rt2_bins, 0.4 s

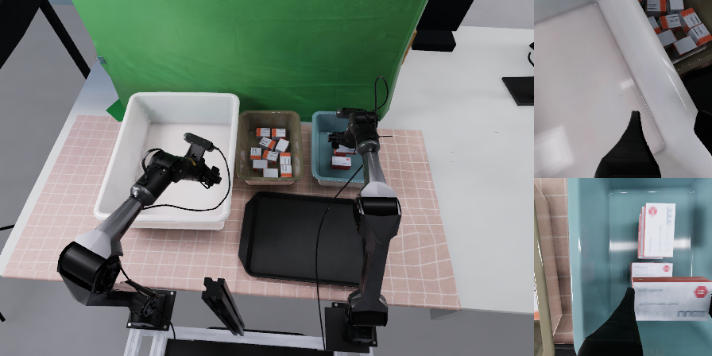R 520 -277 144, 32 -1 -95, -1 -100 1, 67. L 346 154 214, 47 -21 -86, -39 -92 1, 54. Camera -142 -46 1029, 51 3 -86, 6 -100 1

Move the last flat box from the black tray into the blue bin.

0 128 128 119 129 131 127 124 128 128 128 128 128 128 115
